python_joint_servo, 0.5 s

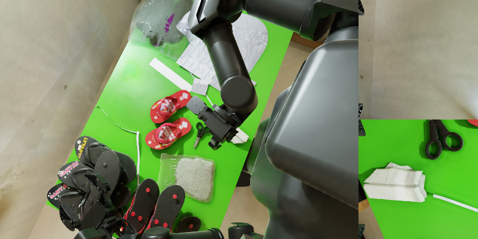R joints -68 -23 111 -147 -166 -58 -84, 62 -36 115, -38 -11 -92, -32 -91 24, 105. L joints 13 8 25 -127 7 35 -36, 486 323 210, 93 -28 -25, -28 -96 2, 105. Camera 220 84 810, 6 -14 -99, -93 -37 0
right.servo_j([-1.181, -0.409, 1.931, -2.562, -2.903, -1.021, -1.475])
right.gripper.move(0.105)
left.servo_j([0.230, 0.136, 0.429, -2.218, 0.115, 0.617, -0.630])
left.gripper.move(0.105)

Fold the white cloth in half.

finish()
